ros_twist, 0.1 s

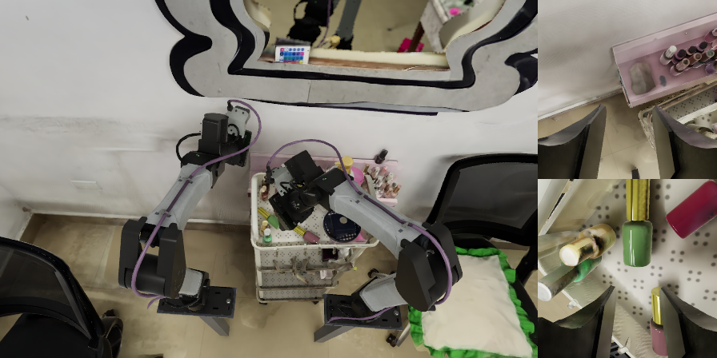R 204 -5 219, 10 47 -88, 76 -61 -24, 41. L 396 146 286, 79 -29 -55, -34 -94 1, 43. Camera -158 41 1016, 53 1 -85, 6 -100 2

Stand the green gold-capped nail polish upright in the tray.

right_twist: {linear: {x: 0.000, y: 0.000, z: 0.000}, angular: {x: 0.00, y: 0.00, z: 0.00}}
right_gripper: {position: 0.040}
left_twist: {linear: {x: 0.000, y: 0.000, z: 0.000}, angular: {x: 0.00, y: 0.00, z: 0.00}}
left_gripper: {position: 0.043}
